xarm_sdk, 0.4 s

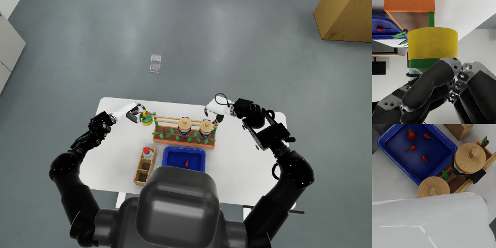R 479 -122 270, -28 30 -91, 72 70 1, 36, tips -37 129 191, -36 186 197, -41 131 146, -61 134 136, -82 139 129. L 532 202 162, 1 -95 -31, 100 1 2, 29, tips 52 110 186, 56 176 197, 56 125 144, 76 130 135, 97 134 126. Camera -5 -34 1180, 44 2 -90, 8 -100 2
right.set_servo_cartesian([478.9, -122.4, 270.4, 179.4, -23.8, 134.4])
right.set_gripper_position(329)
right.move_thumb(-36.7, 129.2, 190.5)
right.move_index(-35.7, 186.2, 197.4)
right.move_middle(-41.3, 130.6, 145.7)
right.move_ring(-61.4, 133.7, 136.2)
right.move_little(-82.3, 139.4, 128.5)
left.set_servo_cartesian([531.7, 202.2, 161.9, 176.8, 71.9, 87.3])
left.set_gripper_position(257)
left.move_thumb(52.3, 110.1, 185.5)
left.move_index(56.0, 175.6, 196.5)
left.move_middle(55.8, 124.6, 143.6)
left.move_ring(76.4, 129.7, 134.7)
left.move_little(96.7, 133.7, 125.5)

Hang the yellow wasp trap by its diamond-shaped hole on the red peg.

right.set_servo_cartesian([478.9, -122.3, 270.3, 179.4, -23.8, 134.4])
right.set_gripper_position(369)
right.move_thumb(-36.7, 129.7, 190.4)
right.move_index(-35.8, 185.5, 197.4)
left.set_servo_cartesian([532.1, 204.5, 162.4, 176.5, 71.9, 87.0])
left.set_gripper_position(822)
left.move_thumb(50.6, 93.0, 184.3)
left.move_index(51.2, 202.5, 191.7)
